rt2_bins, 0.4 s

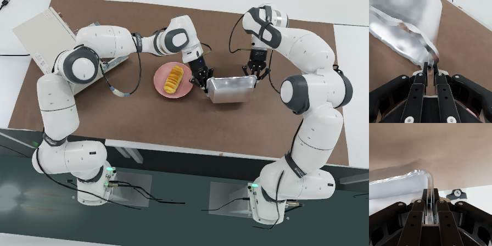R 451 -289 81, -80 0 -60, -8 -99 11, 11. L 407 -73 68, -62 -44 -65, -66 73 14, 11. Camera -145 -10 1166, 32 2 -95, 10 -99 1

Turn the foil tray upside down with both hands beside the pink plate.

0 118 125 123 122 148 121 226 123 127 123 122 148 123 225
